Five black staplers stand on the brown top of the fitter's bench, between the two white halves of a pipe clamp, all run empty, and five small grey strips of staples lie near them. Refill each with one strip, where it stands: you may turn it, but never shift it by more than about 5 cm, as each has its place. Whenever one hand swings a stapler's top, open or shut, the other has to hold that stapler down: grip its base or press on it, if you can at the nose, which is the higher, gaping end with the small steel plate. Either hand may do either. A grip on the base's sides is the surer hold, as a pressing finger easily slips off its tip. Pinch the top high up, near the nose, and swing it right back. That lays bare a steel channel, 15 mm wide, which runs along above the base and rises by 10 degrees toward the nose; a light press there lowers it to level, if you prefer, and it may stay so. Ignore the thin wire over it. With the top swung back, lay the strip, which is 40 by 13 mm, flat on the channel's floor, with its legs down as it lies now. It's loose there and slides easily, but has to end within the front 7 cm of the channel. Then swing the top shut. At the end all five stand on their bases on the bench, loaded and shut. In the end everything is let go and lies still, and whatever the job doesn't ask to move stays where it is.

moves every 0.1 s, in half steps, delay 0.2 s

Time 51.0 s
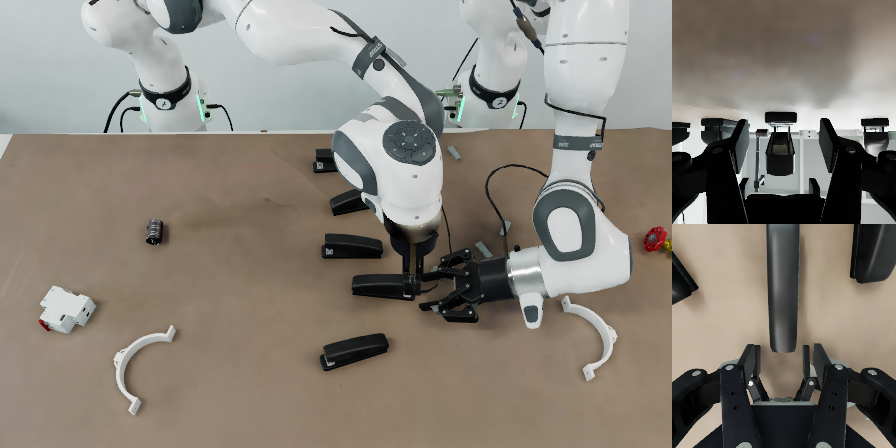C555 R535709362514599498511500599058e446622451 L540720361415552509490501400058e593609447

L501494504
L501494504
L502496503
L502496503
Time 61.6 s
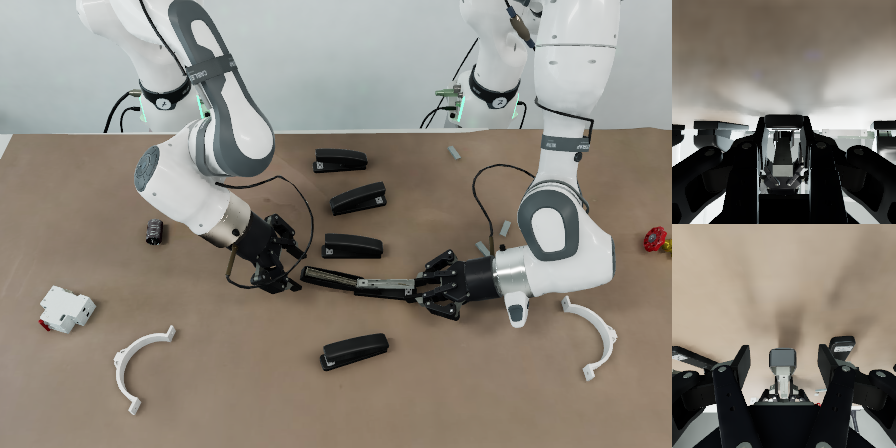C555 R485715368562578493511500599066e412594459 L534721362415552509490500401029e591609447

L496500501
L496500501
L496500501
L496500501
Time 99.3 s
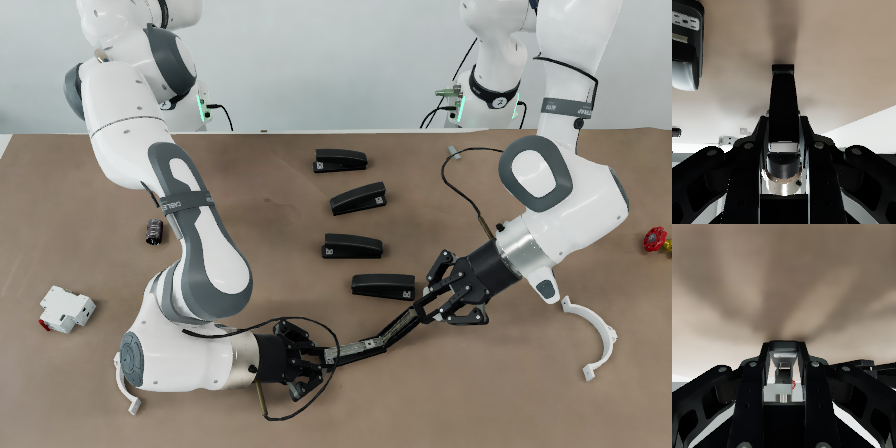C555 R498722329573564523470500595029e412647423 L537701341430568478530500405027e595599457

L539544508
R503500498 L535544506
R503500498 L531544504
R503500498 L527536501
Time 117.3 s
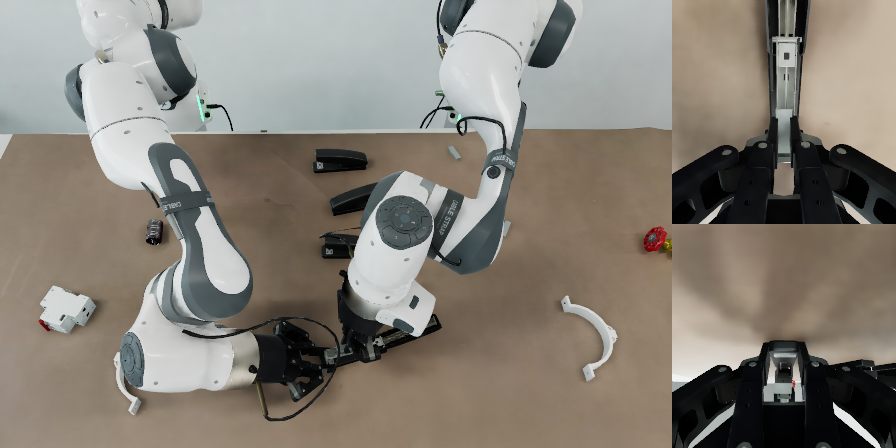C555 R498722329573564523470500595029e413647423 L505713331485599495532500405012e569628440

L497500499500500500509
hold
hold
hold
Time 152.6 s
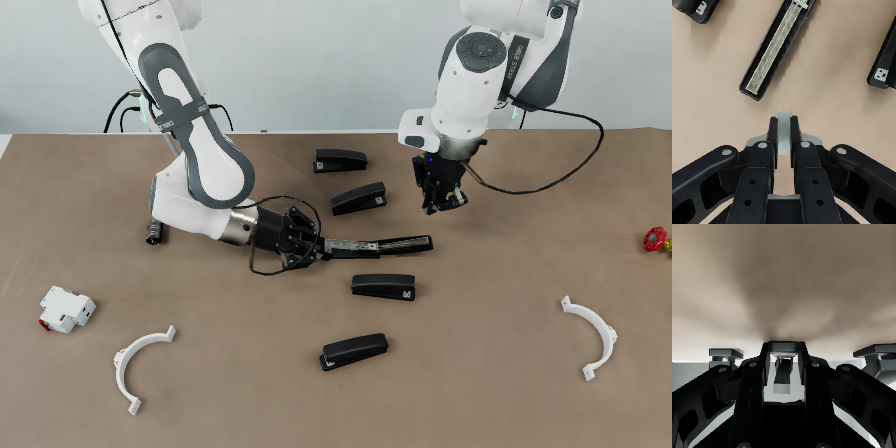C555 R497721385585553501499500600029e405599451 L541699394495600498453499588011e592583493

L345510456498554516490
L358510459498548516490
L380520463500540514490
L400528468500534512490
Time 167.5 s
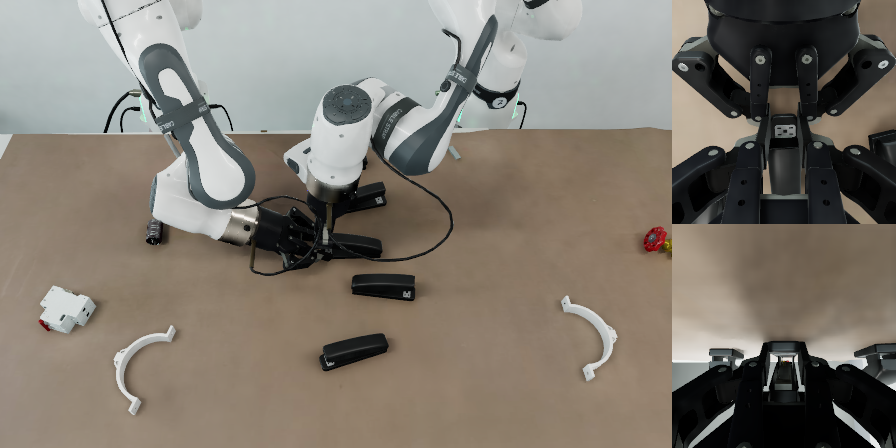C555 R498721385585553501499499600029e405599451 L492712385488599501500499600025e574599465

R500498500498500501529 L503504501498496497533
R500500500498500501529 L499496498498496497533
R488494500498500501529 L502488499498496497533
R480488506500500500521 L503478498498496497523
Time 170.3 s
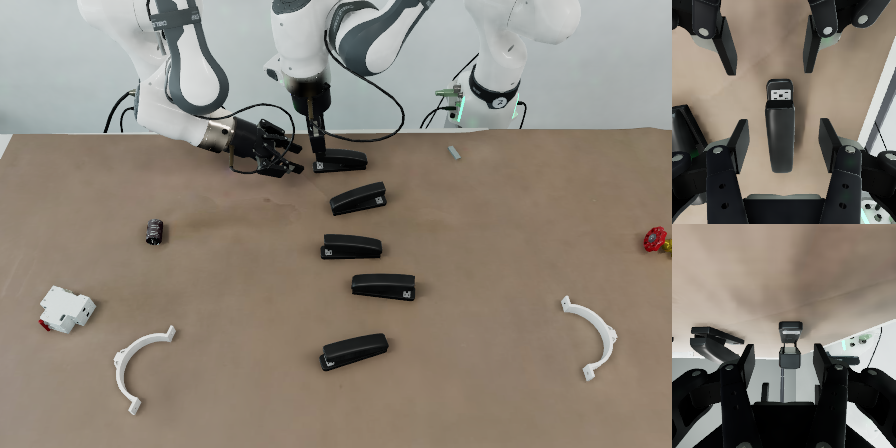C555 R483715438584553508490501600058e407581495 L491708442512599504490497599058e578587490

R514520515 L492494491494496502500
R511516517 L492490488492498503500
R509516518 L492488488492498503500
R509516518 L492488488492498503500
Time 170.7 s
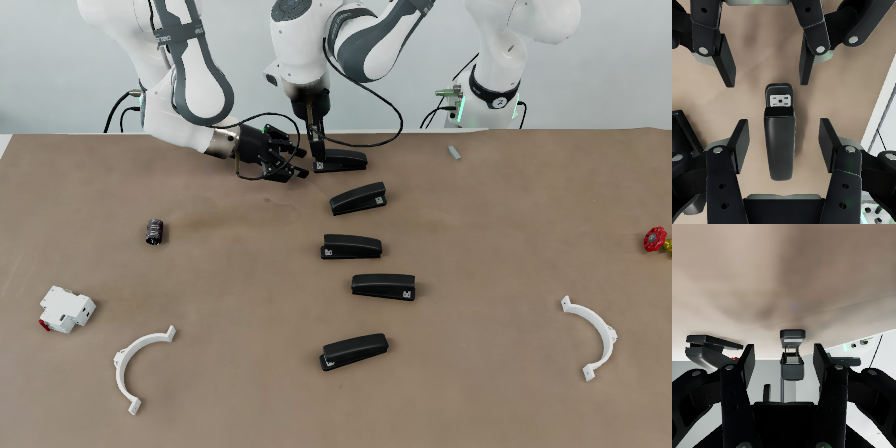C555 R485717438585553508490500600058e408582489 L491709442512599505490497599058e577587489

R507516517 L495490492494498502500
R503512512 L497490495
R500508507 L501492497
R498504501 L502494499
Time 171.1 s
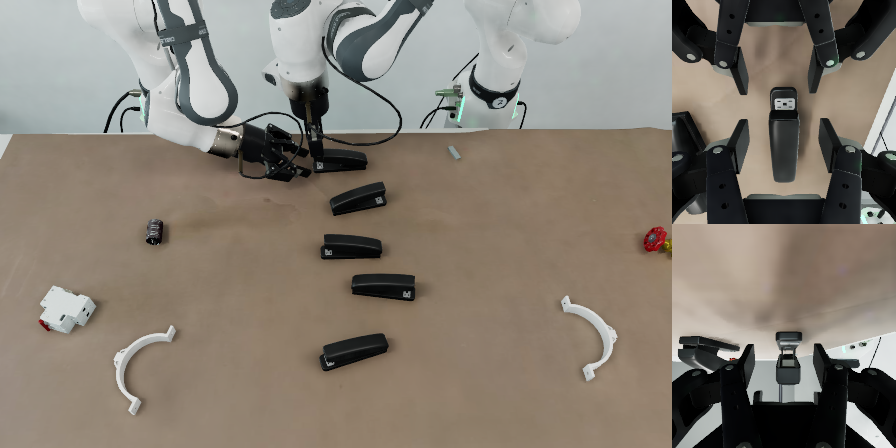C555 R486718440584553509489500599058e408582489 L490709441511599502489499599058e577587489

L503494498
L504496499
R498496497 L504496499
R498496497 L504498499
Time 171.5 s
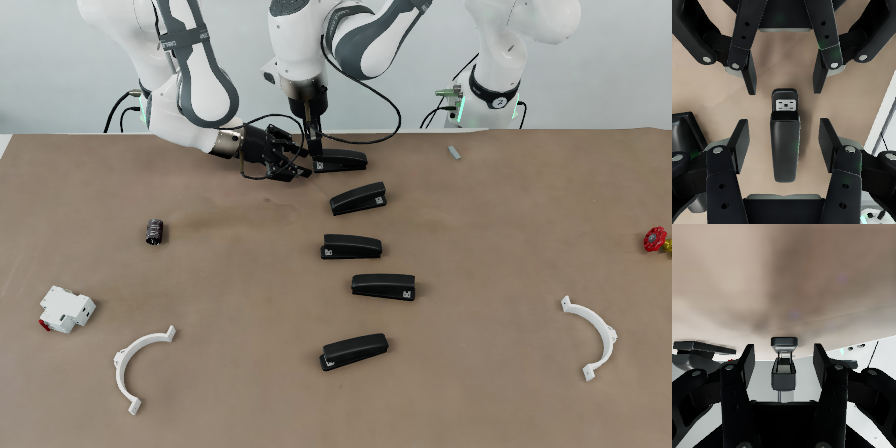C555 R486719440584553509489500599058e408582487 L490708441511599502489500599058e577587489

R498496497 L506500501
R498496497 L506502501
R498496497 L506502501
R498496497 L504502502
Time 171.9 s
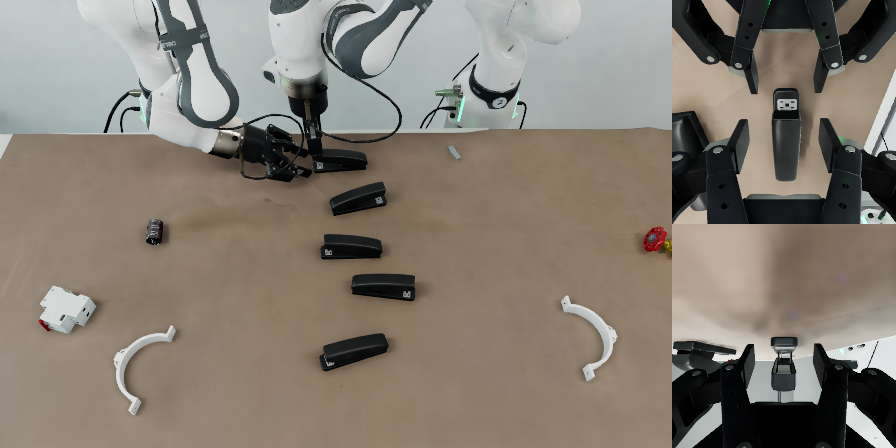C555 R486719440584553509489500599058e408582487 L490708440511599501489500599058e577587490

R498496497 L504502502
R498496497 L505502504
R498496497 L504502502
R499496498 L504502502
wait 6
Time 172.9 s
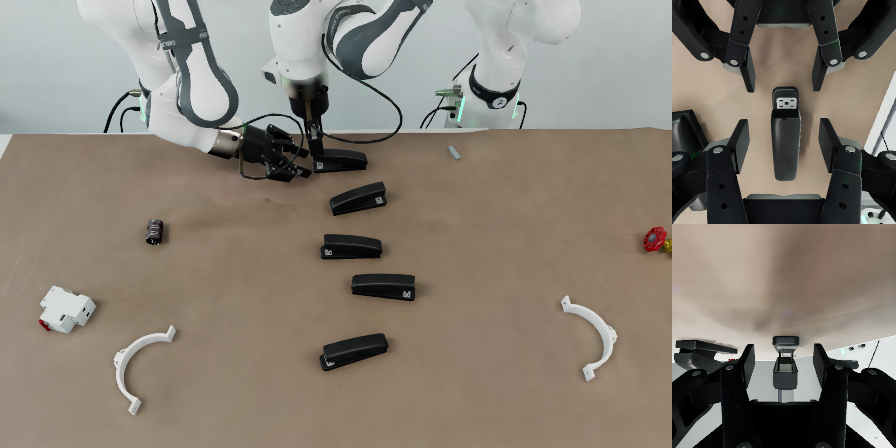C555 R486719440584553509489501599058e408582488 L490708441511599501489500599058e577587490

hold
R505502504 L500504500
R512502504 L500508500
R515502505 L500510500
R520504506 L500514500
R524506508 L497516499
R526508507 L496516498
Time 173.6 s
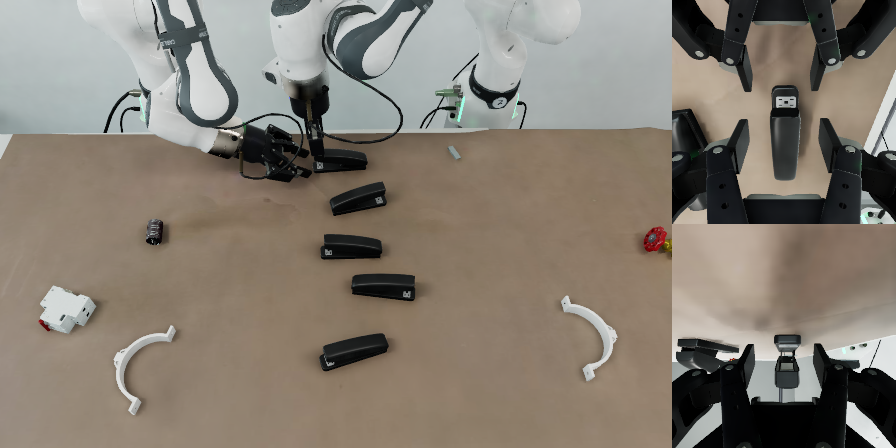C555 R486719440584553508490501599058e408582488 L491708441511599502489500599058e577587490

R529510507 L493518497
R530514506 L491520497
R529516507 L488520496
R529520507501498502491 L488520496499498503491
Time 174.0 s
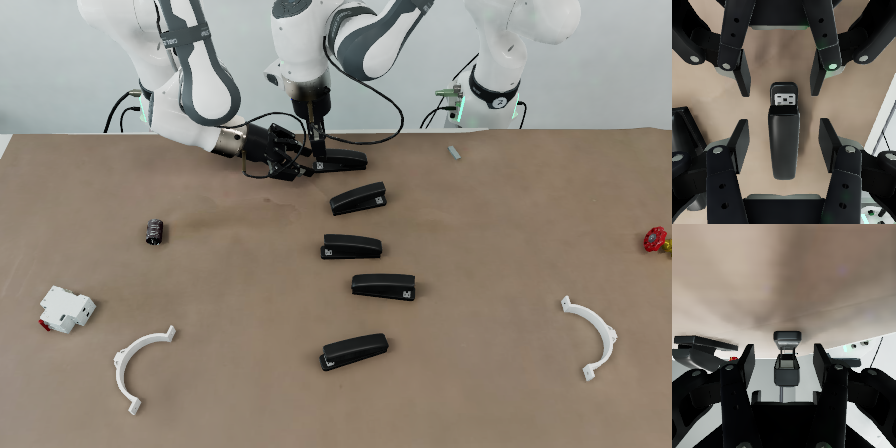C555 R488718440585552508490501600058e408582488 L492709441512599502489500599058e577587490

R528522506501498502491 L486522497499498503491
R523524506501498502488 L485520495499498503488
R520526506 L485518495
R518526505 L485518495
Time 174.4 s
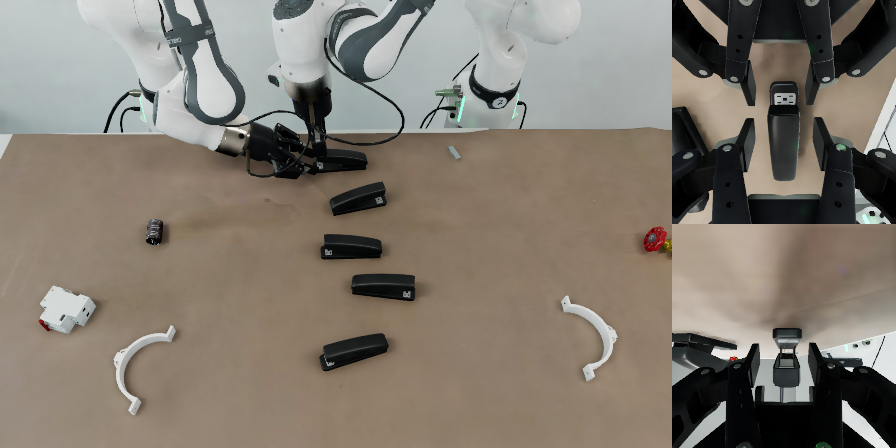C555 R490718440585552507491501600048e409582488 L492710441512599501490500599049e577587490

R515524505 L484516494
R515520505 L482516495
R515518505 L485516495
R515518505 L489512498
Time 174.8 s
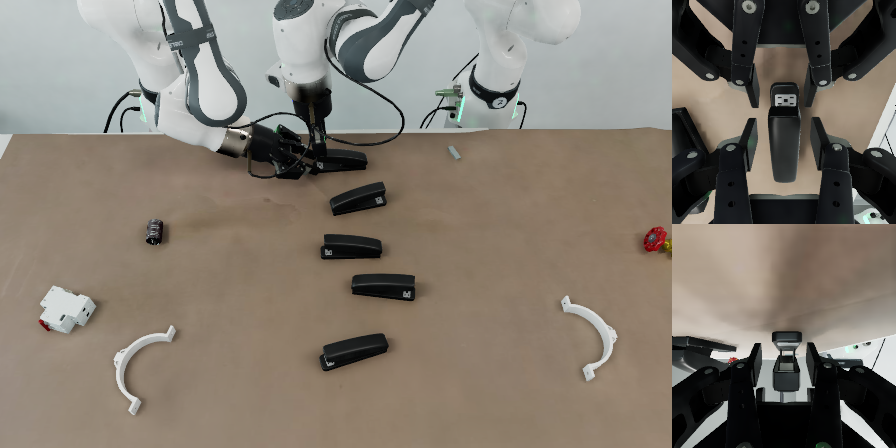C555 R490719440585552508491501600045e409583487 L492711441512599501489500599045e577587490

R515518505 L492506498
R515516505 L493500497
R511514502 L495494496
R506508501 L495492496
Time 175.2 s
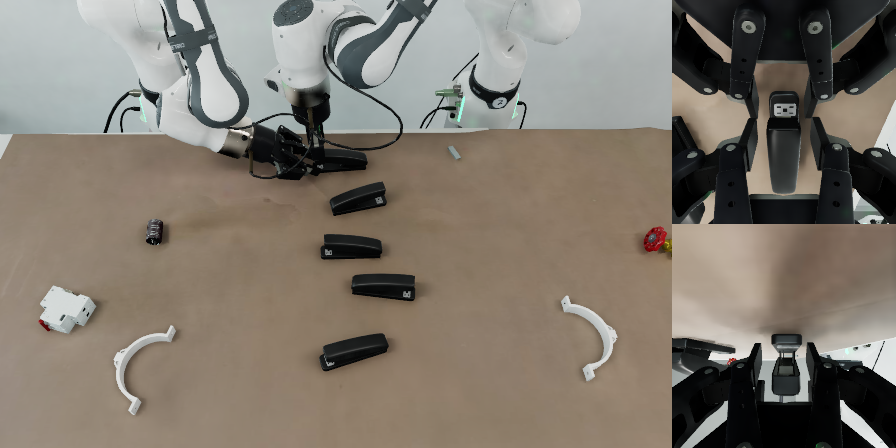C555 R491720441585553508490501600045e409583485 L491713441511599501489500599045e576588488

L496494498
hold
R496496498
R494496499
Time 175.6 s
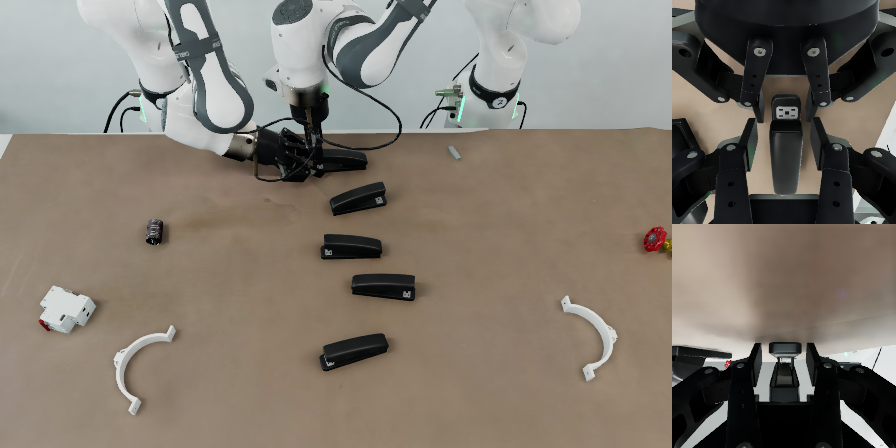C555 R493722441584553509489500599045e410584482 L490712441510599501489500599045e576588488

R494496499 L504500502
R494496499 L504500502
R494496499
R494496499
R494496499500500500460 L501500502500500500460
R494496499500500500460 L500500500500500500460
R496496501500500500460 L500500500500500500460
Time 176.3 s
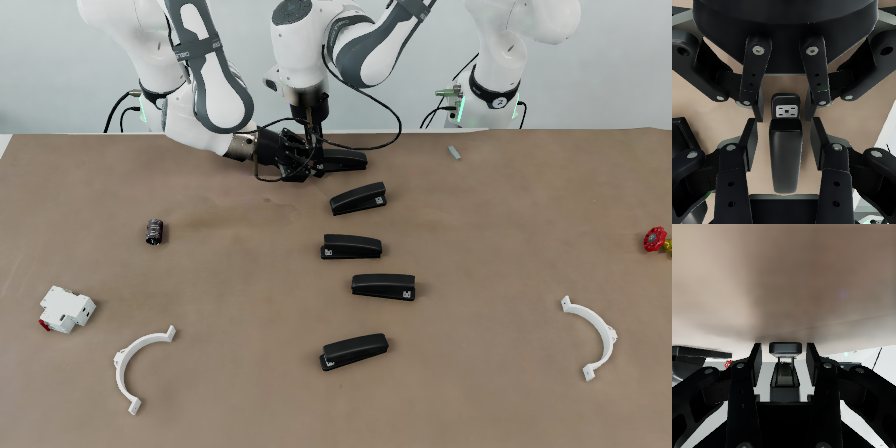C555 R493721441585553509489500599043e410584482 L490712441511599501489500599043e576588488

R496498501501500502471 L500500500500500500473
R496498501501500502471 L499500503500500500474
R496498501501500502471 L499500503500500500474
R496498501 L499500503500500500474
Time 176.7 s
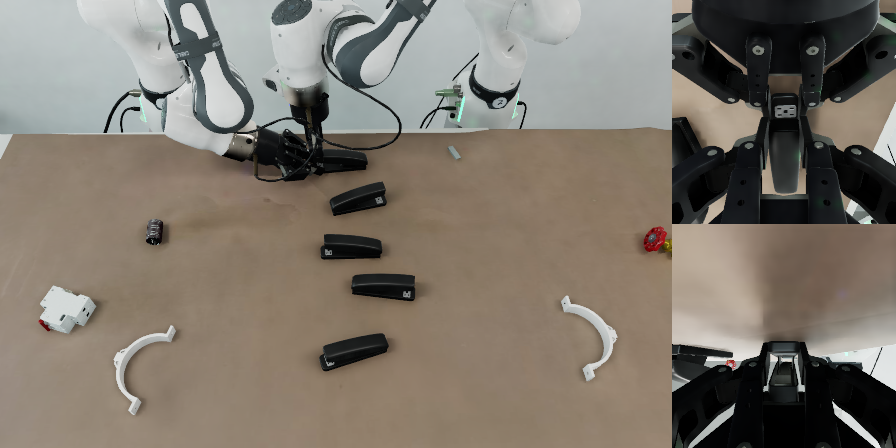C555 R493721441585553509489501599029e410584482 L490712440511599501489500599026e576588488

R496498501
R497498502
hold
hold
L506490501501500509490
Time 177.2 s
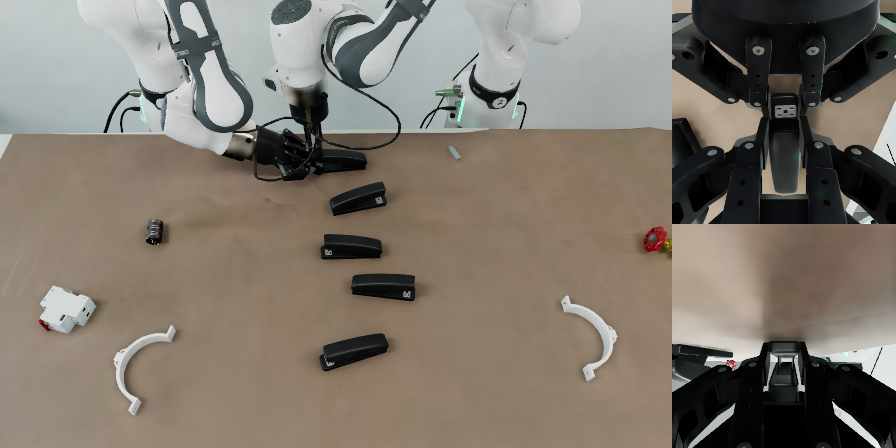C555 R492721441584553508490501599029e409583483 L490712441511599501489500599026e575588488

L508480502499500517490
L514462503499500534490
L521444503496500548490
R504500499 L538426504494500545490
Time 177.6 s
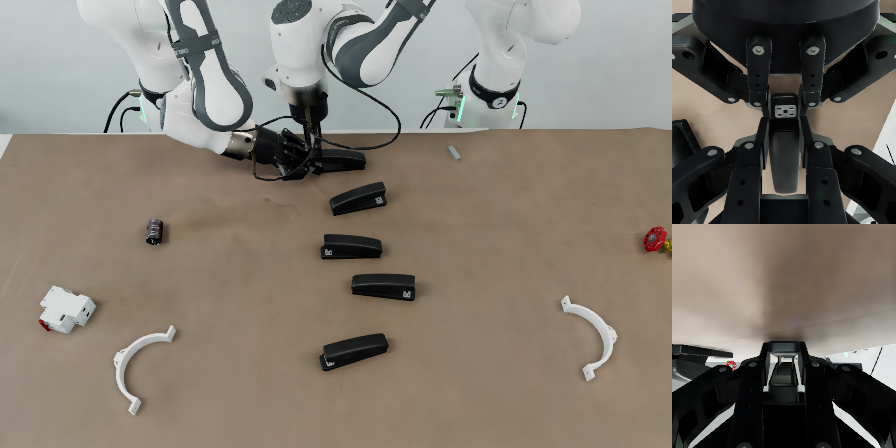C555 R492721441584554508490500599029e409583483 L489712441508600502489499599026e577587490

R506500498 L551414505490500535490
R506500498 L565414505490502521490
R504502499 L574418507492502513490
R503504501 L582428508494502509490
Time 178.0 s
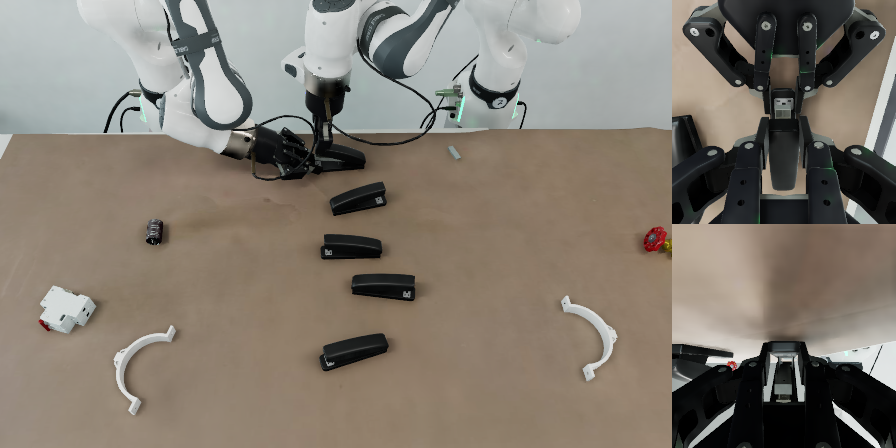C555 R492721441584553509490500599029e409583484 L492705441491600502488497599026e584584498

R501506502 L589436511496502505490
R501508504 L597448513
R499508506 L604456516
R499508506 L608470515
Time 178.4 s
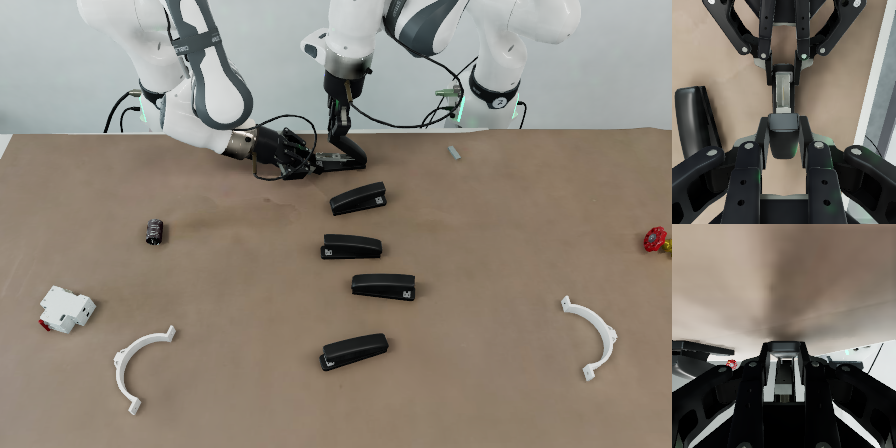C555 R492720440584553508490500599029e409583484 L501696441489599499488499599026e593582510

R499508506 L614480517
R498508504 L615494515499502498490
R499506503 L617504514500502493490
L614516514500502486490
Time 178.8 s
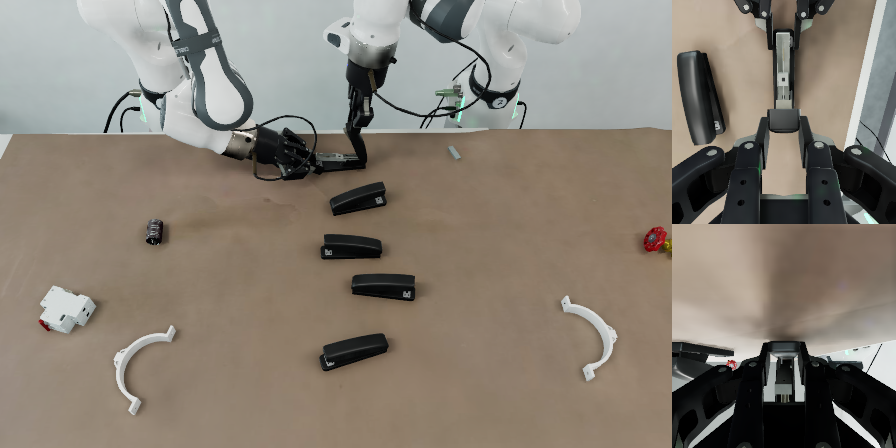C555 R492721441584553509490499599029e409583483 L512692443489599499488499599027e600582518

L613524512500504481490
R499498496 L613536508499504477490
R499498496 L611546506499504477490
R499498496 L606560505501502476490
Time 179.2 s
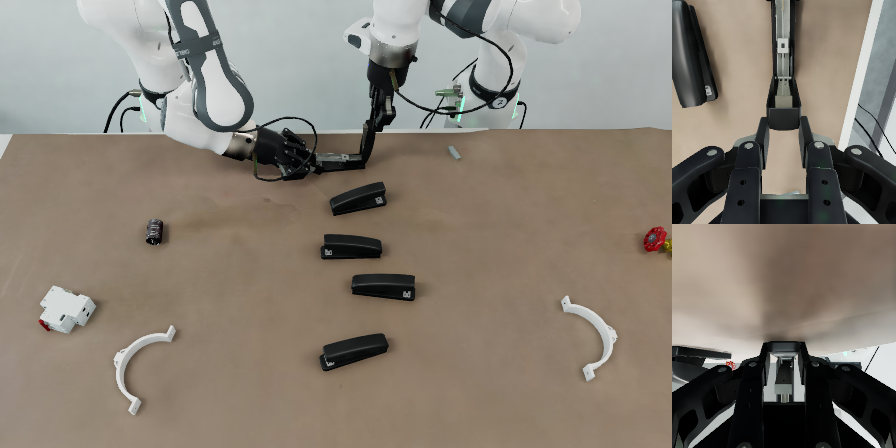C555 R492721441584553509489499599029e409583483 L523694445496600501488498599027e604583523

R499498496 L600572504500502474490
R499498496 L579562501499502479490
R499498496 L564564499498502482490
L550560496497500485490
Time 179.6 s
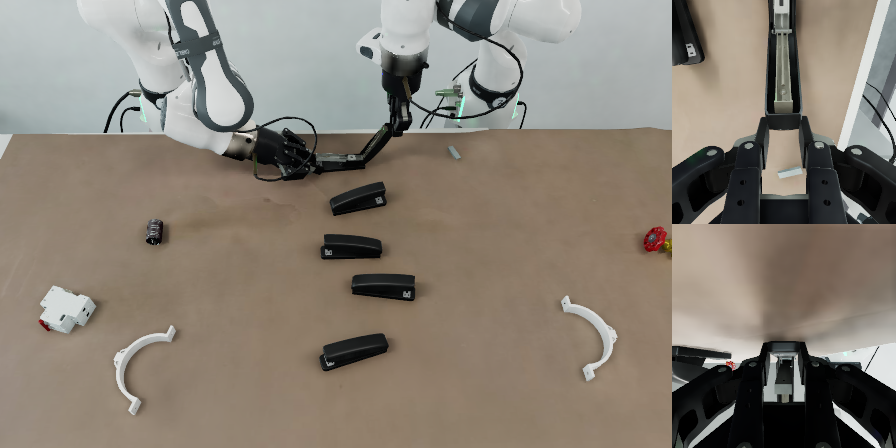C555 R492721441584553509489500599029e409583483 L533699446506600503489498599027e604583524

L544560495497500485490
L533552493498500489490
L525548491496500491490
L518544491497500492490
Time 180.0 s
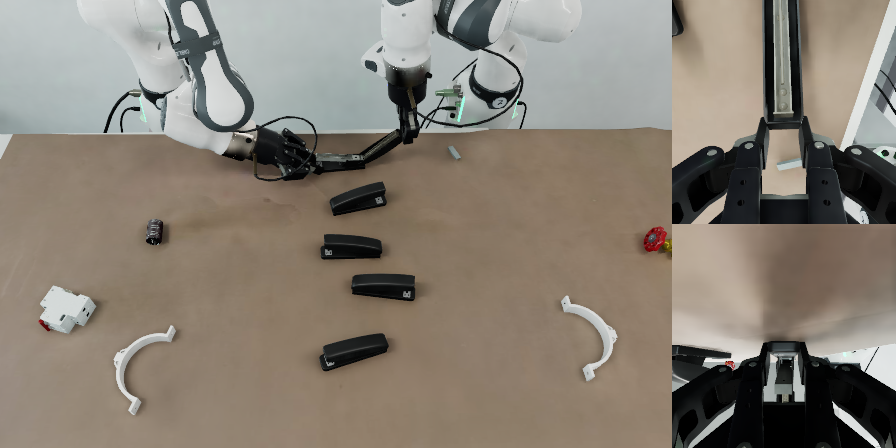C555 R492721441584553509489500599029e409583483 L539706448515599503489498599026e601583523

L512542490496500493490
L510540489
L508538490498500497490
L505538490498500497490
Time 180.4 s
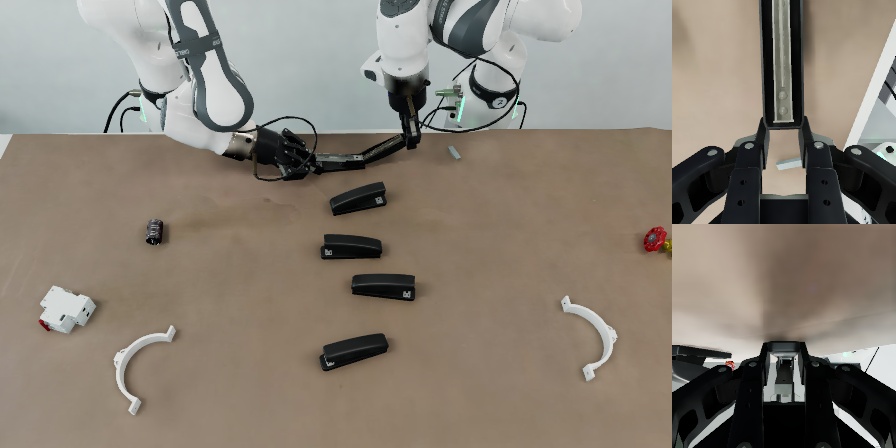C555 R492721441584553509489500599029e409583483 L541710448519598504489498599026e599583520

L503538491
L501532490496502498540
L499524491496502501540
L496520491497500502540
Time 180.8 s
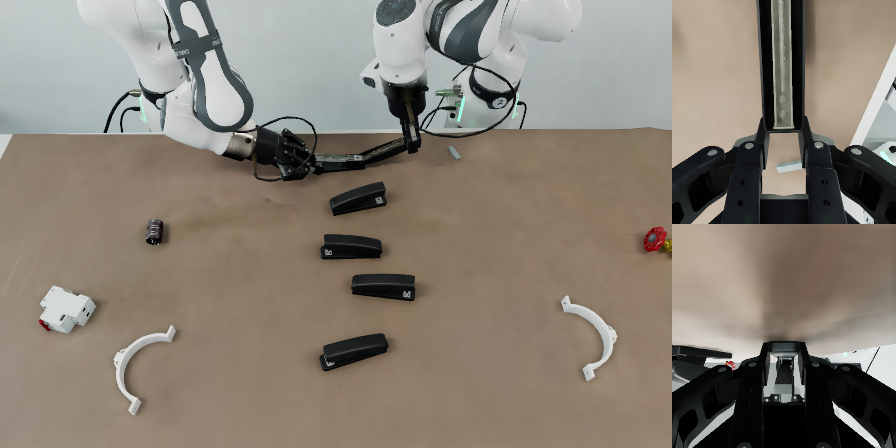C555 R492721441584553509489500599029e409583483 L542713448522598504489498599026e597582517

L498514489497500502530
L501508487495500503518
R502498503 L500506486495500503507
R502498503 L502504489
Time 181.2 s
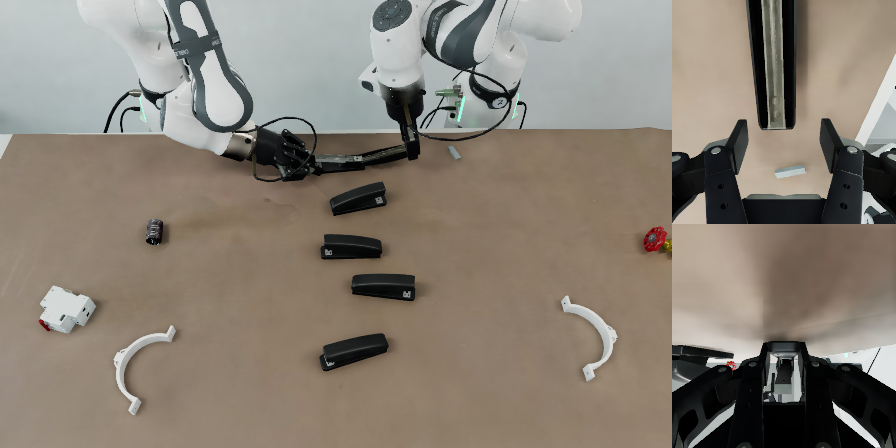C555 R492721440584554509489500599029e409583483 L542714448522597505489498599063e596582516

R502498503 L506506494
R502498503 L506504498
R502498503 L504504499
R502498503
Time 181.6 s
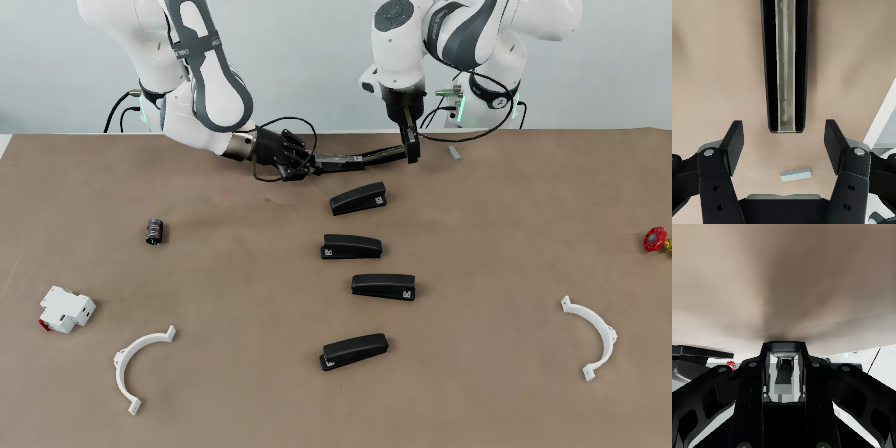C555 R492721440584554509489500599029e409583483 L542715446521598503488500599066e595582516

R502498503
R502498503
R502498503
R502498503
R502498503
R502498503
R502498503
R502498503
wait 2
